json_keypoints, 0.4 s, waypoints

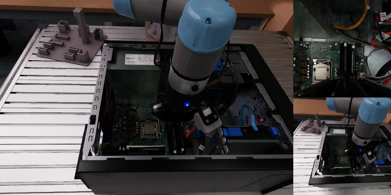R 488 -24 47, 0 0 -100, 0 100 0, 3. Camera 743 -124 485, -62 6 -78, 3 100 5
{"arm": {"points": [488.6, -23.6, 166.7, 488.1, -35.0, 46.7, 488.1, -12.1, 46.7]}}

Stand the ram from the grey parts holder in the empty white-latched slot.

{"arm": {"points": [485.9, -23.5, 175.8, 485.6, -42.3, 55.8, 485.7, -4.4, 55.8]}}
